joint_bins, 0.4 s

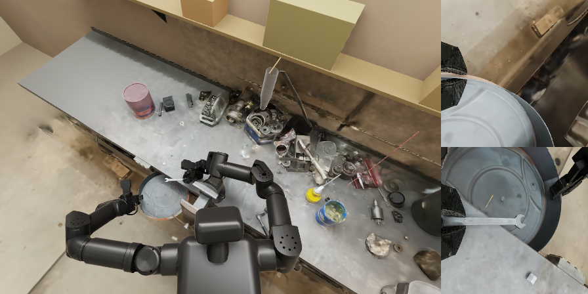R joints -74 -5 95 -68 -52 31 26, 463 199 13, 2 63 -77, 100 -2 1, 12. L joints 83 101 36 -96 110 9 19, 392 497 -81, 43 8 -90, 18 -98 0, 4. Camera -48 -15 1302, 49 -1 -87, -4 -100 -1

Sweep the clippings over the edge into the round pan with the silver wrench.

127 129 129 131 129 126 133 0 128 128 128 128 128 128 128 0
